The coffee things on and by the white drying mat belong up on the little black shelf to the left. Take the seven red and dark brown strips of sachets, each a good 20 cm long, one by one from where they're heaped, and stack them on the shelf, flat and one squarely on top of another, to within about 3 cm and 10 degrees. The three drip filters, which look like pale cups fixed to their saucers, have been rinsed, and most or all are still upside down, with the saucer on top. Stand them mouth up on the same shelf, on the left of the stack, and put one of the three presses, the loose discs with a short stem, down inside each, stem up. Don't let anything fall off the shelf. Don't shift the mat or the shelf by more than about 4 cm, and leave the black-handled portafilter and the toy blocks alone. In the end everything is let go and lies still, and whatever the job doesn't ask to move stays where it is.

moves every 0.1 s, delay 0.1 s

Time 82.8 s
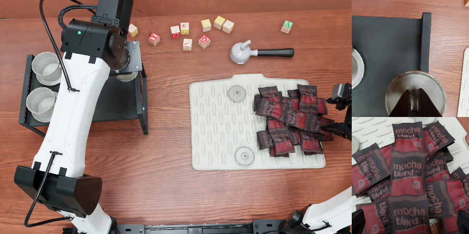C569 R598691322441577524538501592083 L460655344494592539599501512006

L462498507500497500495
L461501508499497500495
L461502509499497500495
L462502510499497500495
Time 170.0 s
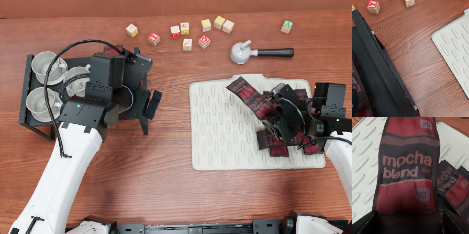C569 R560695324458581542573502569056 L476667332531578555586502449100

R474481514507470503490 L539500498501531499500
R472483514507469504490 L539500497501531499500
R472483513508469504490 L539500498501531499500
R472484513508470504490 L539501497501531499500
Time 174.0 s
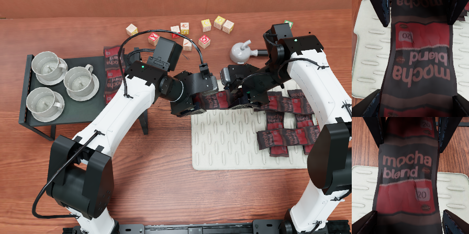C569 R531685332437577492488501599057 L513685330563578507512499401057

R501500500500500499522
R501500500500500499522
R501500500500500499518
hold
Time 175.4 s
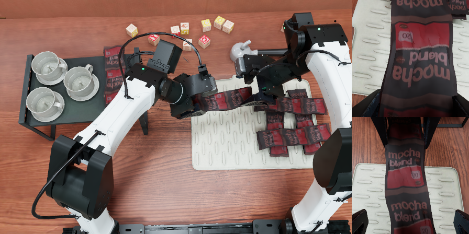C569 R540673334436576499493496600077 L511687329561579509521495402057

R537488501511504503500 L476461510505473500490
R539503499506505502500 L474465511504471500490
R539511499503504502500 L471469511503470501490
R538514498501504501500 L469472512503469501490
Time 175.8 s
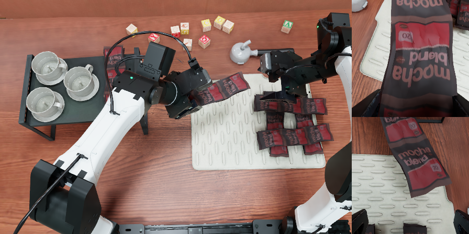C569 R554672335434575510502488599077 L506677330557578525543497410057

R537516499500504501500 L467473513503468501490
R536521499498504501500 L465473514504467501490
R537526500496504501500 L464474514504467502490
R537529499495505501500 L463476514504467502490
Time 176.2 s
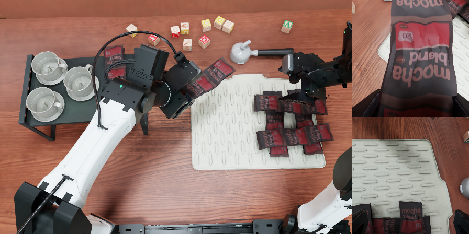C569 R567675337435575516509486599077 L499672331547579539566498425057

R537529498494505501500 L462478514504467502490
R537528497494504500500 L460480512504467502490
R538528498494504500500 L458481511504466502490
R540527499495504499500 L457483511504466502490
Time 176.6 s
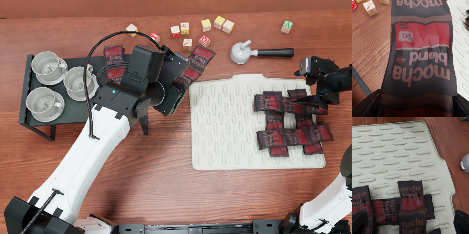C569 R579683337435574517517493598077 L492668333533580551584499446057

R541524501496505498500 L456484511504466502490
R541523501496504498500 L455487510504466503490
R538523500495504498500 L455487510505467503490
R528519499496502498500 L463486509506474503490
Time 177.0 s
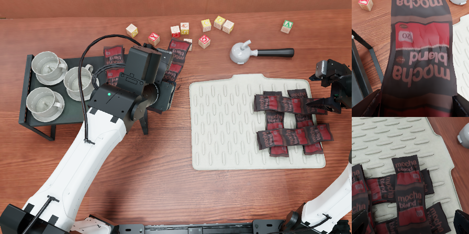C569 R591689338437575519525497597077 L484668334517581556596499471057

R522518499497502498500 L464488507506476503490
R519518499497501498500 L465489506505477503490
R520519500497501498500 L465490505505478503490
R518518500497501498500 L469489506505481503490
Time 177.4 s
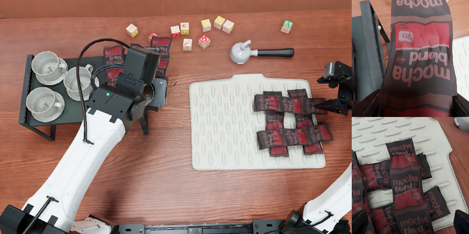C569 R597694338438576519528500596077 L478668335506581559599500489057

R512517500 L472490505505484503490
R507516500 L474491504505486503490
R504516500 L476491504505487503490
R502517497 L477491504505488504490
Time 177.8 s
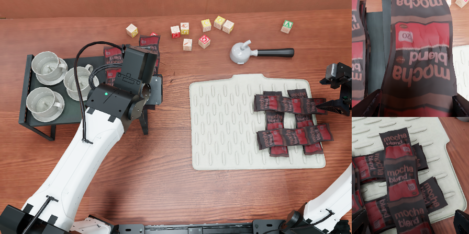C569 R599696340439577520529497596077 L474669336501580559600500499057

R500519495496500501500 L477490504505489504490
R499521494495500501500 L477491504505489504490
R499520494495500501500 L478491504504490504490
R499517494496500501500 L480491503504491504490
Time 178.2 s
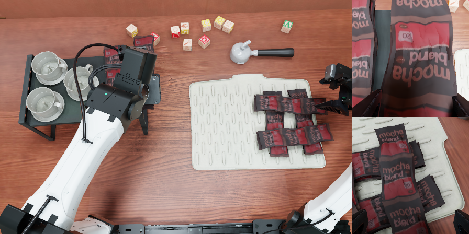C569 R600699340440577521529497596077 L473669336498580560600500504057

R499514494496500501500 L482490503504493504490
R499513494496500501500 L483490503504494504490
R499512494496500501500 L483490503504494504490
R499512494495500501500 L483490503504494504490
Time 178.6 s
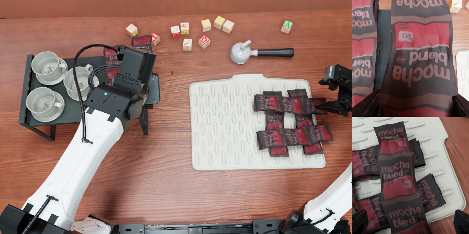C569 R599699340439577520529497596077 L472669336496580560600500505057

R499510495496500501500 L486491503504495504490
R500506496 L491491502504497502490
R500503497 L495492501503498501490
L498495500
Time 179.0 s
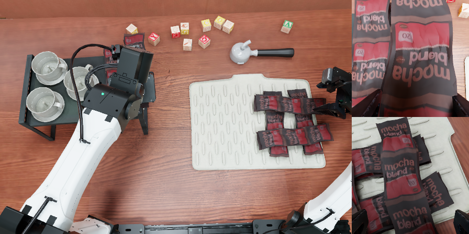C569 R599702339439577518529500596077 L468667337491578562599504510057

L500498501
hold
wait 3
R498505501500499500500 L495501500
R496510501500497500500 L488503500
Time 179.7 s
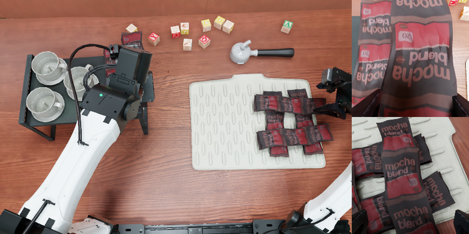C569 R599702339439577518529501596077 L467666337490578562599504511057

R492519502500495500500 L477506498
R490525503500494500500 L473509496
R490520503501494500500 L481509496498503500490
R490517503501495500500 L487511496498504500490
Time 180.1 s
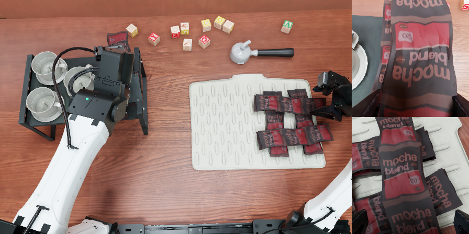C569 R598709339438577515526503596077 L457667336487577563599504516057

R492514503502496499500 L492514497498505499490
R492513503502497499500 L491515496498505499490
R492511502501497500500 L494513497498505500490
R493508502 L499512498498505500490
